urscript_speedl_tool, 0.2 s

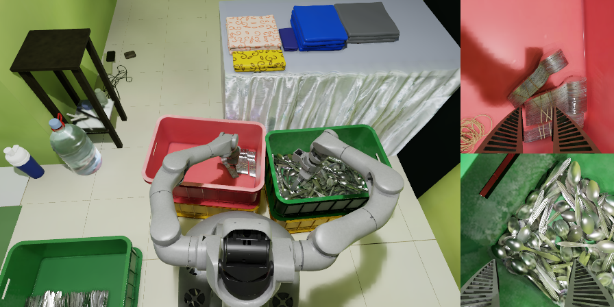R 364 1288 651, -4 100 4, 74 0 67, 119. L 37 1378 816, 13 97 22, 22 -24 94, 49. Camera 1481, 0 84 54, 100 -1 0

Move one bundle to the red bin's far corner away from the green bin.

speedl(in_tool([-0.016, -0.012, 0.013, 0.03, -0.04, 0.01]), a=5) # right
rq_move(2) # right
speedl(in_tool([0.029, -0.028, 0.073, 0.03, 0.68, 1.16]), a=5) # left
rq_move(151) # left
